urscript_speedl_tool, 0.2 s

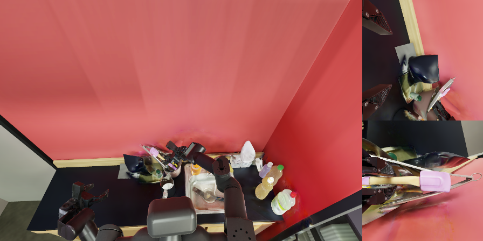R -160 1147 654, -68 71 18, 32 7 95, 21. L -519 1041 415, 25 60 76, 95 1 -32, 103. Camera 1286, -2 73 68, 100 3 0

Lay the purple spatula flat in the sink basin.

speedl(in_tool([0.007, 0.006, -0.006, 0.00, 0.00, 0.00]), a=5) # right
rq_move(255) # right
speedl(in_tool([0.000, 0.000, 0.000, 0.00, 0.00, 0.00]), a=5) # left
rq_move(0) # left
